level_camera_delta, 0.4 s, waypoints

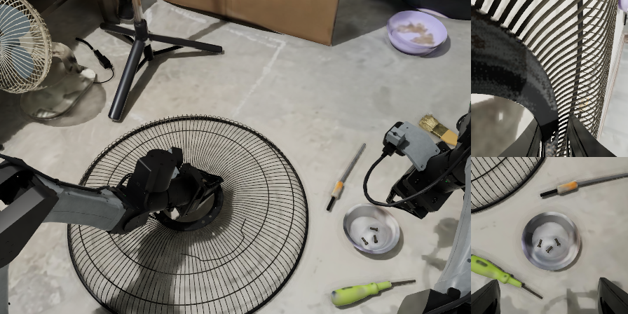R 290 650 392, -25 92 30, 70 -4 71, 69. L -45 825 508, 72 48 50, 42 -88 24, 19. Camera 879, 0 82 57, 100 0 0

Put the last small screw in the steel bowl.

R500499500501500499501 L498532496494500502537
